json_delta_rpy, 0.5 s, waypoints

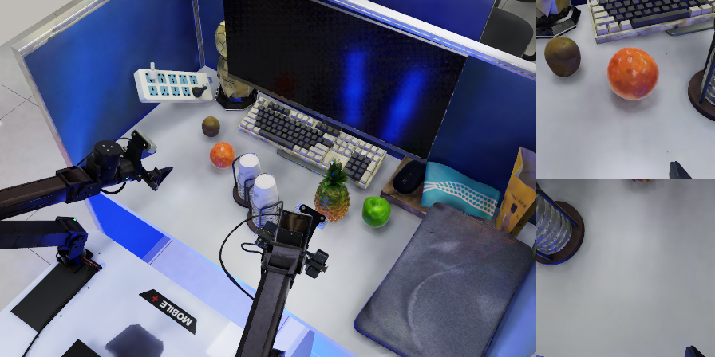R 246 -214 198, 56 23 -80, 10 -97 -21, 83. L 296 229 160, 89 -22 -40, -26 -96 -5, 74. Camera -294 -497 1241, 51 33 -79, 55 -84 0

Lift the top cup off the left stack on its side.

{"right": {"position": {"x": -11.7, "y": 65.9, "z": 41.8}, "rotation": {"roll": 12.5, "pitch": 34.8, "yaw": 10.7}, "grip": 0.93}, "left": {"position": {"x": 85.2, "y": -139.4, "z": 24.5}, "rotation": {"roll": -0.3, "pitch": 13.2, "yaw": -30.4}, "grip": 0.83}}
